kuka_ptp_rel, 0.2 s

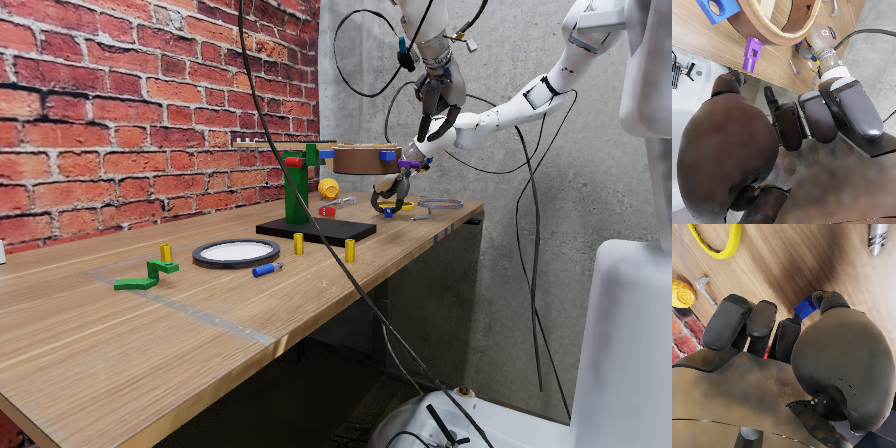R joints -22 -66 -70 -123 -57 -32 43, 504 -243 25, 6 -49 -87, -99 -12 0, 18, tips -61 -149 227, -60 -178 227, -30 -140 134, -6 -137 139, 10 -146 127. L joints 12 72 38 -145 52 -54 -10, 305 31 247, 56 -9 -82, -12 -99 3, 32, tips -61 150 218, -59 191 219, -28 153 120, -7 157 116, 12 161 110. Camera 28 820 242, 52 -83 -22, -85 -53 0

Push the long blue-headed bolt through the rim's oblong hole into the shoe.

R: PTP_REL {A1 1.26, A2 -1.51, A3 1.09, A4 -2.73, A5 0.76, A6 0.22, A7 2.11}
R: GRIP(0.0)
L: PTP_REL {A1 -0.06, A2 3.08, A3 -0.85, A4 3.67, A5 -3.07, A6 -0.23, A7 1.29}
L: GRIP(36.9)
L: SET_thumb({thumb_x -0.5, thumb_y -0.9, thumb_z 0.2})
L: SET_index({index_x -0.5, index_y 1.1, index_z 0.2})
